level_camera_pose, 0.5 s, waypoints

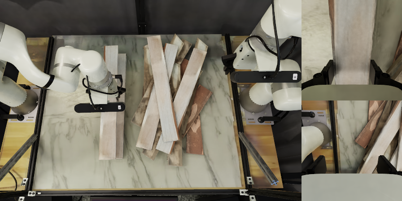R 299 654 346, 0 100 0, -100 0 0, 88. L -181 852 328, 0 100 0, 100 0 3, 65. Camera 954, -1 94 34, 100 1 0
R575664337500600500400500500088 L455713332500600500600500503065

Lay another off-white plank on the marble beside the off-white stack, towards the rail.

R575663337500600500400500500088 L434728335500600500600500502054
